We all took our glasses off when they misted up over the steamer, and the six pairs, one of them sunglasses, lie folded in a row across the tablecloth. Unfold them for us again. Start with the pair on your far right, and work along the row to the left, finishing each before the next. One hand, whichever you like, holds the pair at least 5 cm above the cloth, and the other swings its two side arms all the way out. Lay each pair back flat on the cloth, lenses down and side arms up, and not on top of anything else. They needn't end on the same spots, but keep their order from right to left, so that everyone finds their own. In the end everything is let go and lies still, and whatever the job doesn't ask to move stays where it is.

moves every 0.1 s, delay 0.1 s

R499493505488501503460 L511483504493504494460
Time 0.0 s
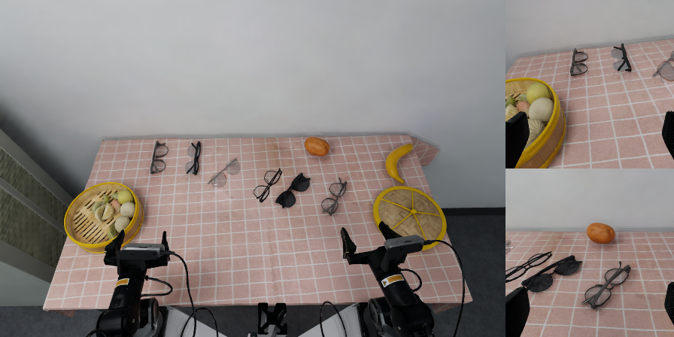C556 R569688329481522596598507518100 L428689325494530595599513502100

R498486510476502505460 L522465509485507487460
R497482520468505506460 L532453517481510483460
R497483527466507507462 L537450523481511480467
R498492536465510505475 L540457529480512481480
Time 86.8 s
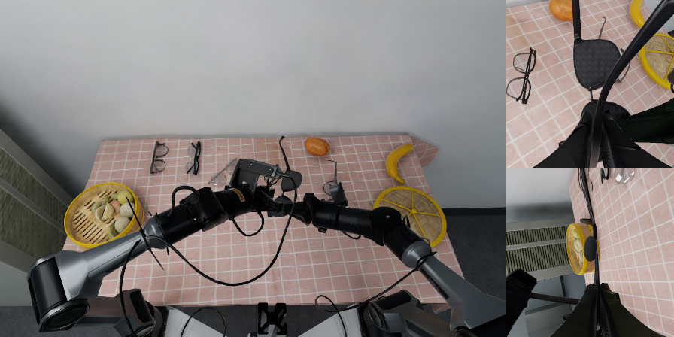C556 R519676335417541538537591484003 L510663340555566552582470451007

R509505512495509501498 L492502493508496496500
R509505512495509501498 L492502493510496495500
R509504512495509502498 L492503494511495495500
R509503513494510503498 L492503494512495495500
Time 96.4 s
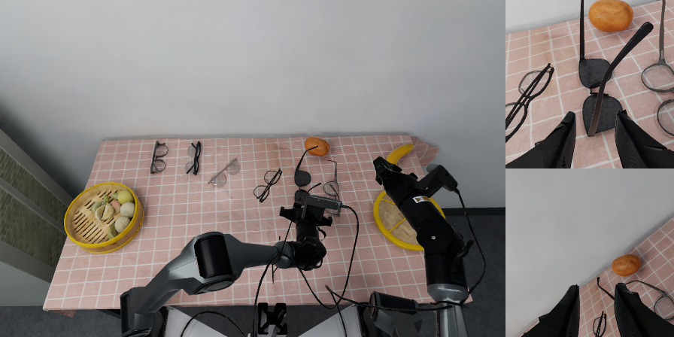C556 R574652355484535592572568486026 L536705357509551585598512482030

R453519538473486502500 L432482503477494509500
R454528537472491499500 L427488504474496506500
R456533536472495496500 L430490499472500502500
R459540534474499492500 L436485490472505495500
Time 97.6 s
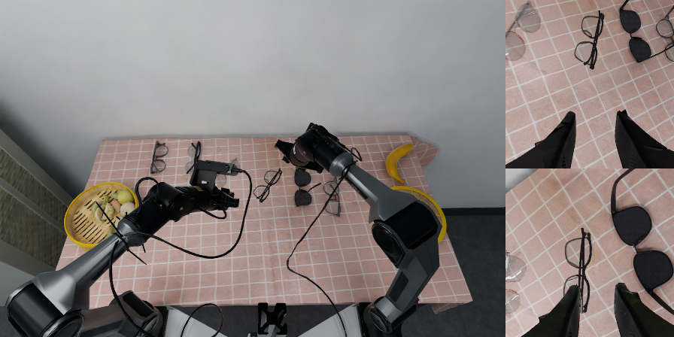C556 R527691380495592539586524454026 L481676346543576550589472465030

R467553512501507481500 L467438498532496481500
R466552509505507481500 L462442497534492486500
R466551507508507482500 L459445496535489489500
R480534506507506487500 L472462498524491493500
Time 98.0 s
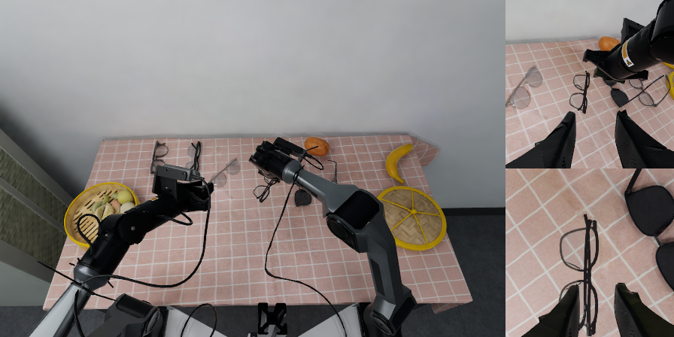C556 R514709381517591539587505450026 L470658343553546571585468458030

R493515506506504493500 L485477501513494496500
R502501508504502498500 L494487502506497497500
R505496510504502500500 L496492502503498498500
R505497509503502500500 L497493502503498499500
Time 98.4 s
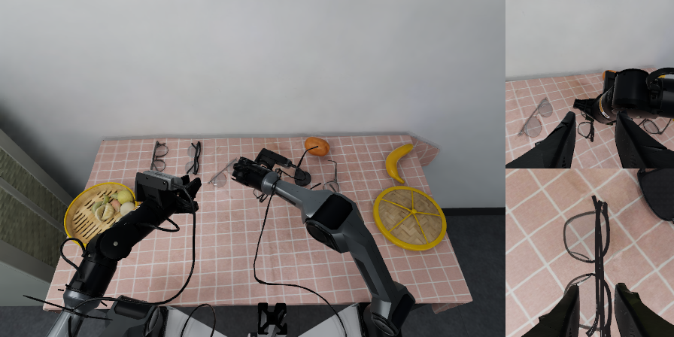C556 R509717380525588541586500449026 L465651342551533580586471457030

R505497509503502500500 L497494502503498499500
R505497509503501500500 L497494502503498499500
R505497509503501500500 L497494502
R505498508503502500500 L498494502
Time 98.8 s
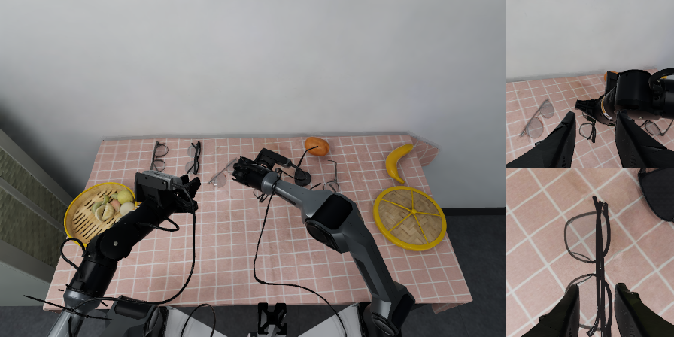C556 R509716380525588541586500449026 L465652343550532580586471458030

R505498508503502500500 L498494501
R505497508503502500500 L498494501
R505497508503501500500 L498494502
R505497509503501500500 L498494502
R505498508503501499500 L498494502
R505498508503501500500 L498494501
R505497508503502500500 L498494501
R505498508503502500500 L497494502
R505498508503501500500 L497494502
R505498508503501500500 L497494502
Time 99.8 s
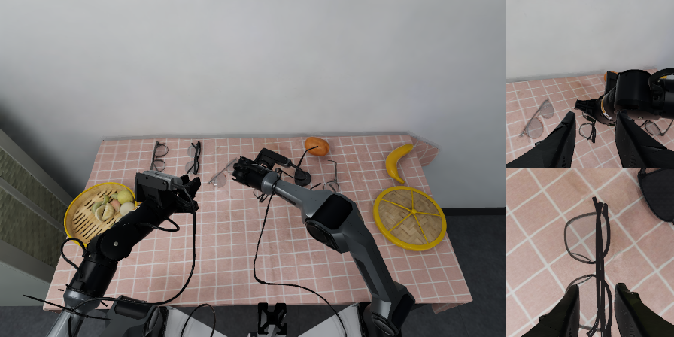C556 R509716380525588541586500448026 L465651343550532580586472458030

R505498508503501500500 L498494501
R505498508503501500500 L498494501
R505498508503501500500 L498494501
R505498508503501500500 L498494501
R504498507 L498494502
R502498505 L498495502
R500499503 L498495502
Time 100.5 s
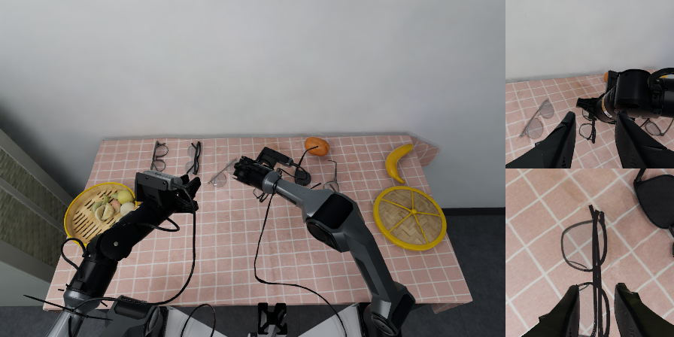C556 R511716382526587542585500447026 L465651343550532580586472458030

R499499501 L498495502
L498495501
R504510507 L498495501
R509521512 L498495502
R512530517 L498495502
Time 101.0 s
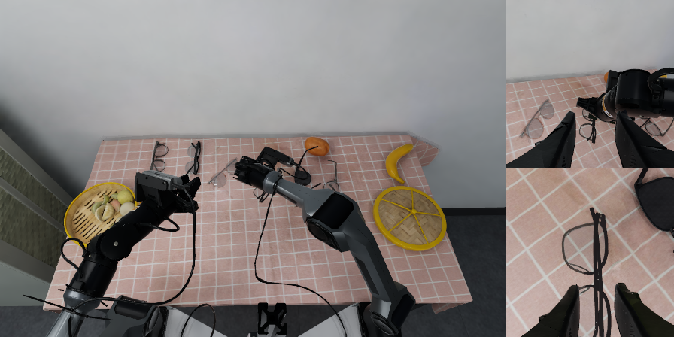C556 R511717383526587543585501447026 L465651343550532580586472458030

R512536518 L498495502
R509530514 L498495501
R505522509 L498495501
R502516506 L498495501
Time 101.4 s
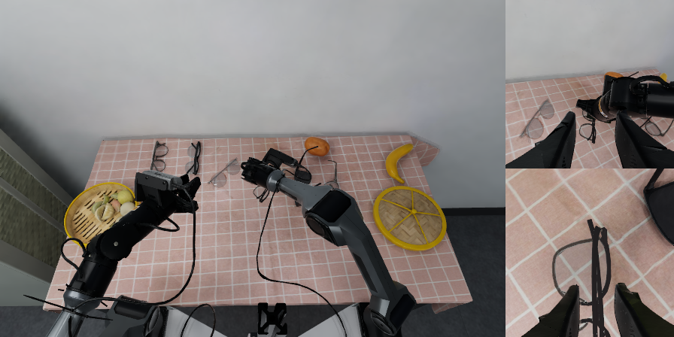C556 R515726388525587543585501447026 L465651343550532580586472458030

R502514505 L498495501
R501511504 L498495502
R501508502 L498495501
R500505501 L498495501
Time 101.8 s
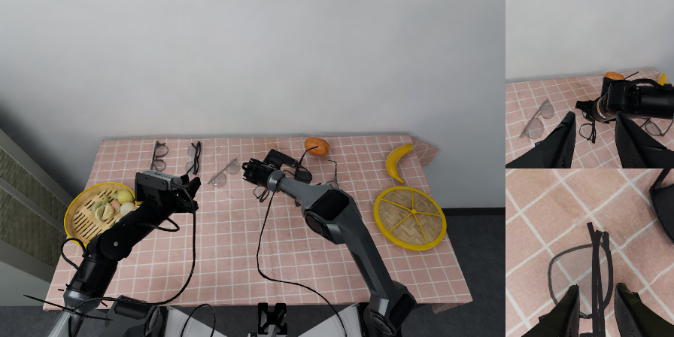C556 R516729389526587543585501447026 L465651343550532580586472458030

R499504501 L499495501
R499504501500500500482 L498496501
R500504501500500500482 L498495501
R499504501500500500492 L498496502
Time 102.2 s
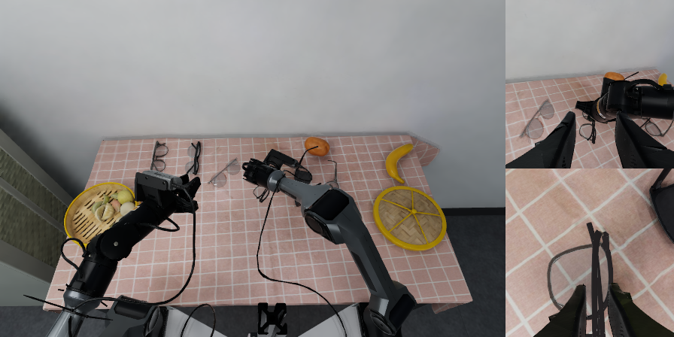C556 R516729389526587543585501447012 L465651343550532580586472458030

R499504501 L499496501
R500504500 L498496501
R499504501 L498496502
R500483501 L514494517493504495500
R500461501500498501500 L530491532484508491500
R499444501500491507500 L541491544479512488500
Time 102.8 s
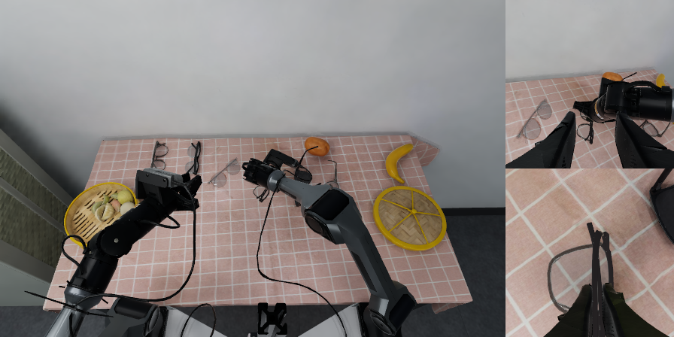C556 R516727390525586543585501448008 L467651345552534578584468457030

R499434499499484513500 L545495548477513487500
R501434498502479517500 L545501548477513486500
R501438498505476519500 L544505548478513486500
R501440497510476518500 L542509547479513485500
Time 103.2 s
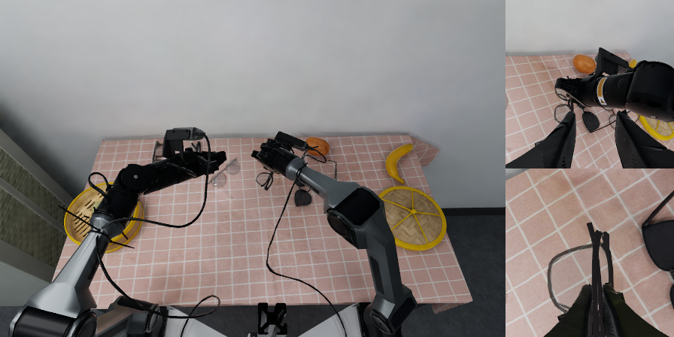C556 R517705390507588547591513462008 L481652362567545559573447458030

R502439496514477518500 L541512547479513484500
R505438495518480516500 L538518546479513484500
R508437495521483514500 L536522545479512483500
R504457498515489509500 L532528542480513483500
